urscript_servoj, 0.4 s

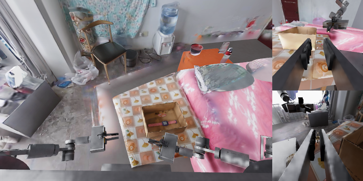R joints 113 -57 -159 -71 12 -17 27, 360 -94 155, 34 91 -22, 93 -36 -6, 8. L joints 75 62 -12 -53 -14 -46 -16, 390 136 164, 17 -98 -7, -98 -17 7, 21. Torso joints 13. Base. Camera 64 0 1046, 64 1 -77, 1 -100 0
servoj([1.9735, -0.9962, -2.7745, -1.2363, 0.2035, -0.2927, 0.4661]) # right
rq_move(235) # right
servoj([1.3075, 1.0771, -0.2166, -0.9266, -0.2448, -0.8078, -0.2851]) # left
rq_move(200) # left
set_torso([0.013])
set_base([0.000, 0.000, 0.0000])

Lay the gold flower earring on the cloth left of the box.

servoj([2.1288, -1.1391, -2.8883, -0.9109, -0.0297, -0.7226, 0.6881]) # right
rq_move(250) # right
servoj([1.2008, 1.2960, -0.0636, -0.6269, -0.1958, -0.9931, -0.3150]) # left
set_base([0.000, 0.000, 0.0014])
